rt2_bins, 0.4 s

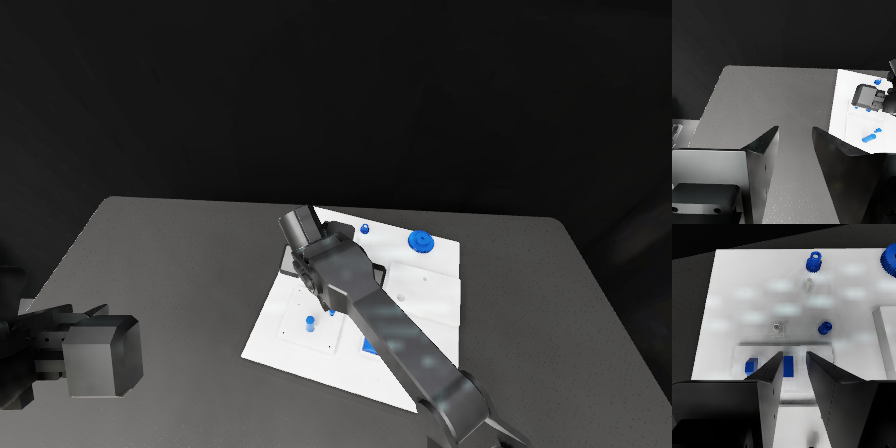R 543 -22 52, 55 -16 -82, -28 -96 0, 21. L 356 257 270, 76 2 -65, 1 -100 -1, 32. Camera 234 16 581, 62 -6 -78, -2 -100 6

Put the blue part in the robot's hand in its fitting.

0 164 76 123 132 120 150 191 128 128 128 128 128 128 161
